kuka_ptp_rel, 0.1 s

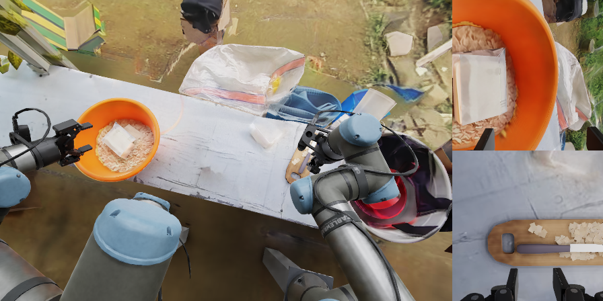R joints -60 -90 -117 -64 89 -45, 455 -201 143, 1 0 -100, 97 -26 1, 38. L joints -6 -73 -128 -92 47 23, 342 532 210, 66 -33 -67, 65 -19 74, 87. Camera 220 50 923, 24 6 -97, 24 -97 0

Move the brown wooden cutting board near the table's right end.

R: PTP_REL {A1 -0.27, A2 -0.14, A3 0.77, A4 -0.57, A5 -0.01, A6 -0.26}
R: GRIP(36.9)
L: GRIP(87.4)
